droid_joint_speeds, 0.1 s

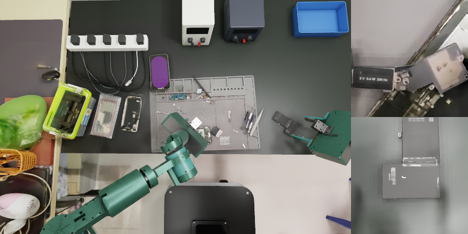R joints -84 73 96 -82 38 72 -51, 482 -279 72, 27 39 -88, 82 -57 0, 71. L joints 40 92 -11 -38 -50 48 -18, 485 101 23, 22 -22 -95, -69 -72 1, 65. Camera 421 140 814, 13 3 -99, 1 -100 -3

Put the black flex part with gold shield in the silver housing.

[0.00, 0.00, 0.00, 0.00, 0.00, 0.00, 0.00, 0.10, 0.07, 0.05, -0.02, -0.18, 0.40, 0.13, -0.89, 0.33]
